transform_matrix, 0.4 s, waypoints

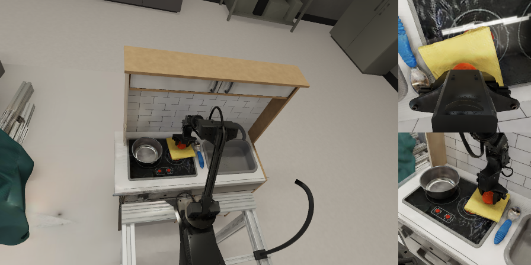R 330 -13 33, 0 1 -100, 19 98 1, 39. Camera -203 248 854, 55 -33 -77, -19 -94 27
matrix: -0.982 0.189 0.004 0.330 0.189 0.982 0.011 -0.013 -0.002 0.012 -1.000 0.033; gripper: 0.039

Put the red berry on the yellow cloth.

matrix: -0.982 0.190 0.003 0.328 0.190 0.982 0.018 -0.013 0.001 0.018 -1.000 0.031; gripper: 0.054
